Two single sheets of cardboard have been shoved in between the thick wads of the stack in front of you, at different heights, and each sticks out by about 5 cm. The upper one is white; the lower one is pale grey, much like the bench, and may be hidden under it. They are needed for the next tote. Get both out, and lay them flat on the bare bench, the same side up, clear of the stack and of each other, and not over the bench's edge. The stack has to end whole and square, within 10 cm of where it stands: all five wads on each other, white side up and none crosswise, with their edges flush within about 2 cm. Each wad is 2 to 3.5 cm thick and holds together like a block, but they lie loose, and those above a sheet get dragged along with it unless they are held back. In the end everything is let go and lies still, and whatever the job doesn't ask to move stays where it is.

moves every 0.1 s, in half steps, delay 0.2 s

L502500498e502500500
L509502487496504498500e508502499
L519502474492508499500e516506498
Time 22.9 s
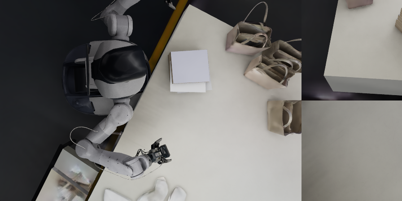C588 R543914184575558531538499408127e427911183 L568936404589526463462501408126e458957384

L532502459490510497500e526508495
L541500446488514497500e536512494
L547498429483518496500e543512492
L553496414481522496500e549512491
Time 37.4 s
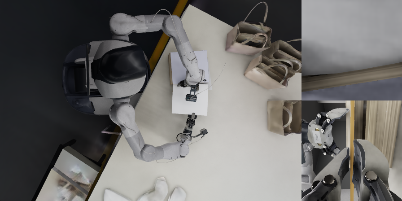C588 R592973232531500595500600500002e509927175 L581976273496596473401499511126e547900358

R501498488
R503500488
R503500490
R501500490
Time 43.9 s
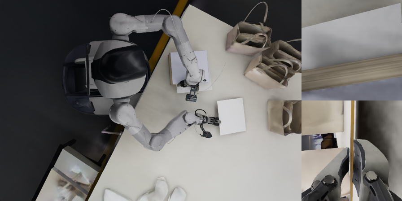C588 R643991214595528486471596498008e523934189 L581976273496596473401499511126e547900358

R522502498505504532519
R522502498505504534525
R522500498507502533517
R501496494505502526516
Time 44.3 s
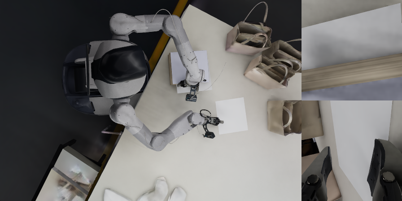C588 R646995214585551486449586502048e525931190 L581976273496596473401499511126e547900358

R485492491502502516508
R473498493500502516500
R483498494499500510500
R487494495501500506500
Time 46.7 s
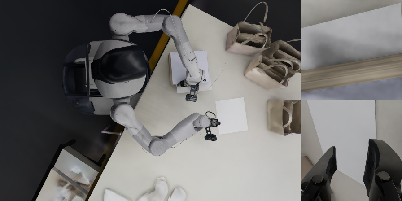C588 R637986212569571487429570505030e524923184 L581976273496596473401499511126e547900358

R506514523512488481500e483510488
R503516530514484476500e478512486
R499514544515476472500e474514485
R487508554517470468500e470516483
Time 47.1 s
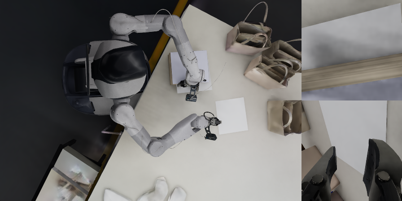C588 R640986217579562498439579506030e521925182 L581976273496596473401499511126e547900358

R472504561515464466500e468514481
R455500571514458464500e466514481
R434496579512452465500e466512481
R412494581511448467500e464510482
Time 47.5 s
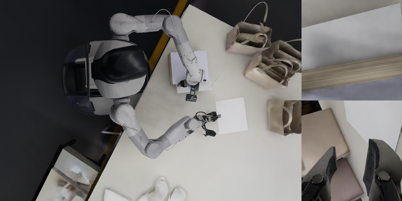C588 R634983233589533531464593502030e515928178 L581976273496596473401499511126e547900358

R394494581509446469500e466508481
R381496575507448473500e468506483
R374498567505450475500e470504485
R377500557506454477500e475502489
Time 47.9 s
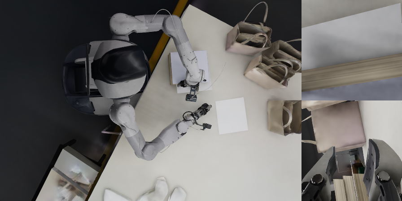C588 R616980248578512562485599499030e509929175 L581976273496596473401499511126e547900358

R392504541504462483500e479502490
R414506527501472490500e483500492
R447504515501484494500e489500495
R477504506502494498500e496500498
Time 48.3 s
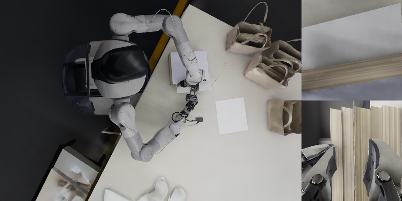C588 R594978257559501581499600500030e505929173 L581976273496596473401499511126e547900358

R490504503
R496504502
hold
hold
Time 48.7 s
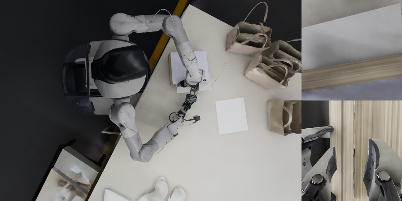C588 R592979258557500582500600501030e504929173 L581976273496596473401499511126e547901357

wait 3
R499500510 L501510492500496500500
R498500520 L501518486500490500500
R499500526 L498524482500490500500
R498500522 L499520486500492500500
R500502520 L499516494
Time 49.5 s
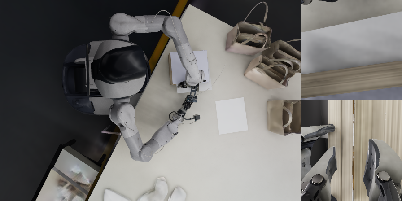C588 R592979261557500582500600500030e505930174 L581978271498596473400499506126e547902356

R500502522 L500512502500496500500
R498500522 L500510504
R498500520 L498508504500496500500
R498500518 L500508504
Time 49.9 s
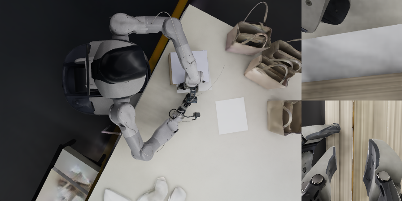C588 R592979265556500583500600500030e506931175 L581981270498596473400499503126e547903355

R498500516 L500508504500498502500
R497500514 L500508504500496502500
R499502510 L500506504
R499502510 L498504502
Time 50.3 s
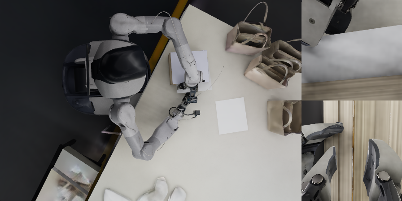C588 R592979267557499582500600501030e507931175 L581982271499596472400499501126e547904356

R499502510 L498504504
R499500510 L500504504
R497500510 L500502504
R497500512 L500502504
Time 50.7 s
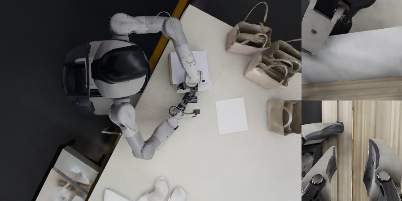C588 R592979269556500583500600501030e507932176 L581982271499596472400499501126e547904356

R499500512 L500502504
R499500510
R499500508
R497500510500498500483
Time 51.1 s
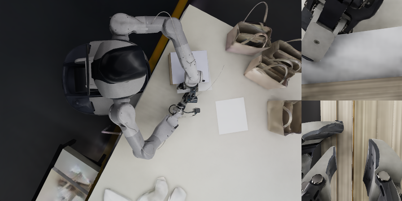C588 R592979271556499583500600501030e508932177 L581982271499596472400499501126e547904356

R497500510500498500483
R499502510498500500490
R499502510
R499498508500500500485e494508503
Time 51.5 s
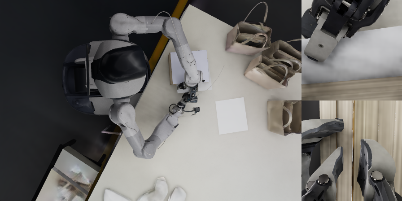C588 R591979272556500583500600500014e508933177 L581982271499596472400499500126e547904356

R498498504502500500485e494508501
R500498500502500500495
hold
hold
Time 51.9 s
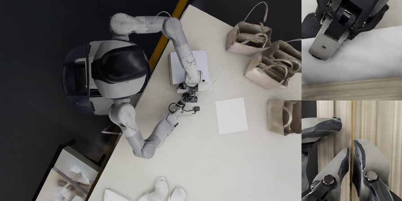C588 R591980273556500583500600500003e508934177 L581982271499596473400499500126e547904356

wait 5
R503498488 L502500500
R504498476
R504500465 L504500500
R508500465 L504500500
R512500463 L504500500
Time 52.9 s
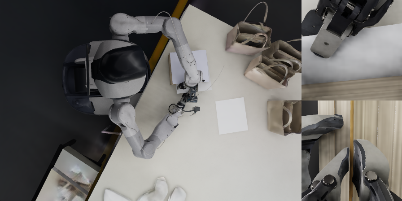C588 R590979272554499584500600501003e507933177 L581982271498596472400498500126e547904356

R512500459
R513498452 L504500500
R515498452 L504500500
R515500452 L504500502
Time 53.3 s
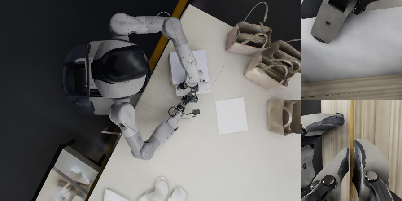C588 R590979267554499584500600501003e506932175 L582982271498596472400498500126e547904356

R515500452
R515500452498506500497 L504500500
R516500462498506500498
R516498462498506500497
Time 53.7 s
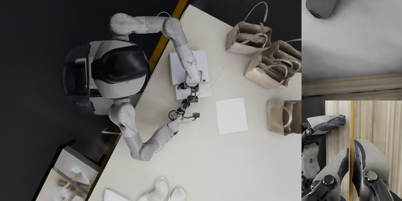C588 R590979261554499584500600501003e504931174 L582982271498596472400498500126e547904355

R514498456 L502500500
R515500450
R513500454 L502500500
R514500456 L502500500
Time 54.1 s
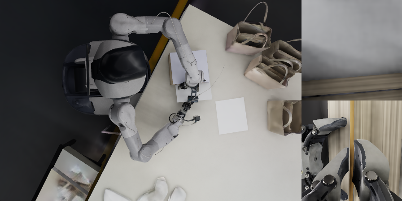C588 R591979256554500584499600501003e503929173 L583982271498596472400498500126e547904355

R512500457
R512500457 L502500500
R510500465
R512498465
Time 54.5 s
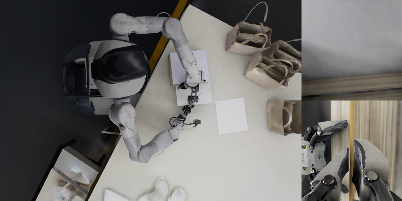C588 R591979250554500584499600501003e502929172 L583982271499596473400499500127e547904355

R512498459
R511500455e485504495
R512500459e488504497
R510500465
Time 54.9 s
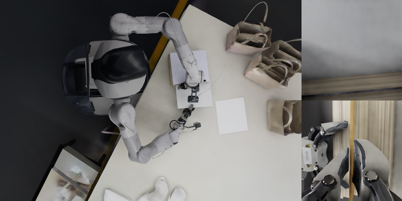C588 R592979244554500584500600500003e501928171 L583982271499596472400499500127e547904355

R509500467
R507500471
R507500473
R505500475
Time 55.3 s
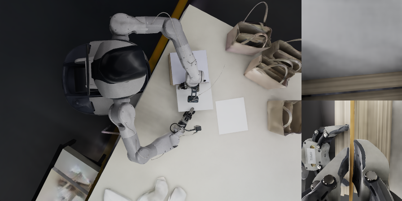C588 R593979240555500584500600500003e500928171 L583982271499596473400499500127e547904355

R506500477
R506500479
R504498483
R501500488
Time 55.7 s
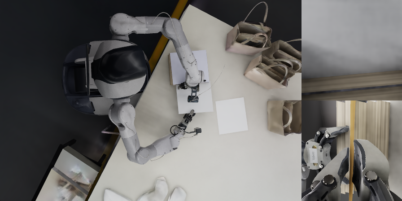C588 R593979236556500583500600500003e499928171 L583982271499596473400499500127e547904355

R503502486
R503502486
R503502488
R501502488
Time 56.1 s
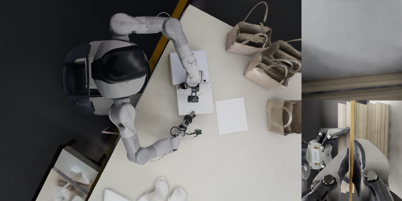C588 R594979234556500583500600500003e499928171 L583982271499596473400499500127e547904355

R501502488
R501502488
R503502488e492508501
R503502486e492510501
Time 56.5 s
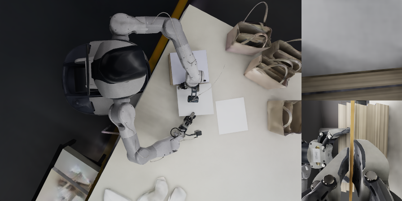C588 R594979233556500583500600500003e499928171 L583982271499596473400499500127e547904355

R501502486
R501504490
R501504494
R502502496
